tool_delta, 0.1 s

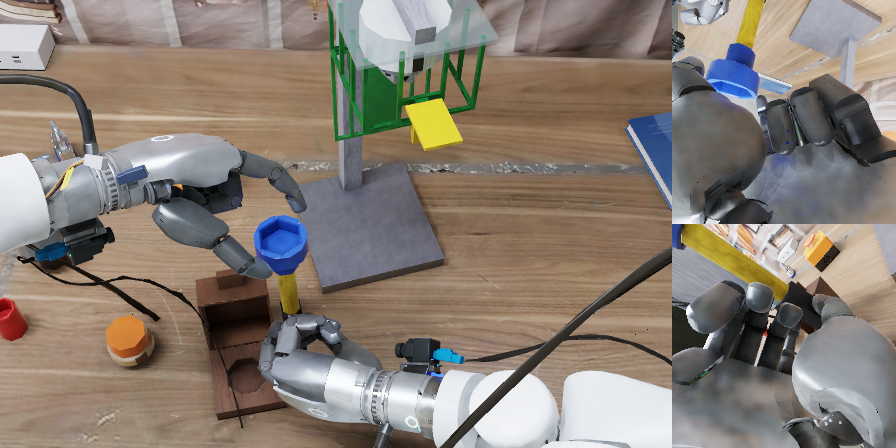R -59 762 442, -29 18 94, 96 6 28, 18, tips -44 -146 236, -46 -177 238, -11 -127 172, 11 -127 167, 23 -134 139. L -74 608 445, 48 86 -17, 36 -1 93, 67, tips -82 127 220, -82 209 221, -32 148 127, -13 150 125, 2 166 111. Camera 892, -2 80 61, 100 2 0

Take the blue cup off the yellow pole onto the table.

R500500500500500500482t499501500i500500500m500500500r500500500 L499499503500500500503i500500500m500500500r500500500
